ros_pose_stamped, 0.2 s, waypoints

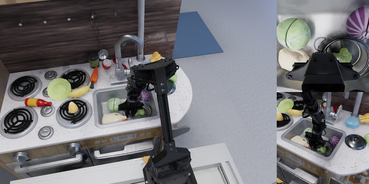R 297 73 -36, -1 17 -99, 1 -99 -17, 11. Camera -181 122 711, 61 -11 -79, -18 -98 0
pose: {position: {x: 0.2974, y: 0.0727, z: -0.0360}, orientation: {x: -0.997, y: -0.004, z: 0.005, w: 0.083}}
gripper: {position: 0.0115}

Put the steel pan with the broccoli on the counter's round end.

pose: {position: {x: 0.2977, y: 0.0730, z: -0.0242}, orientation: {x: -0.999, y: -0.012, z: 0.001, w: 0.039}}
gripper: {position: 0.0000}
